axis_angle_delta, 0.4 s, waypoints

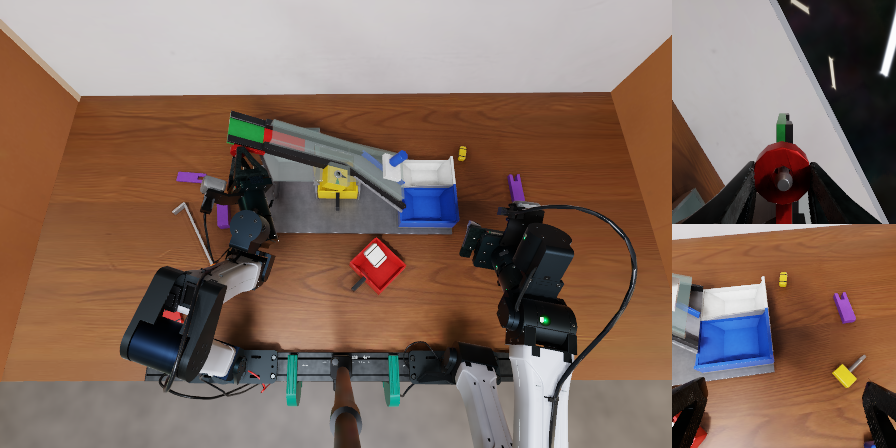R 258 -295 237, 75 -13 -65, -18 -98 0, 96. L 418 216 246, 94 30 17, 1 -50 87, 33. Camera 49 9 891, 32 1 -95, 0 -100 -1

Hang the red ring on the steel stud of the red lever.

right position: 0.0 0.0 0.0; gripper: 9.6
left position: 0.0 -0.1 0.0; rotation: -0.10 0.96 0.26 0.4; gripper: 4.8
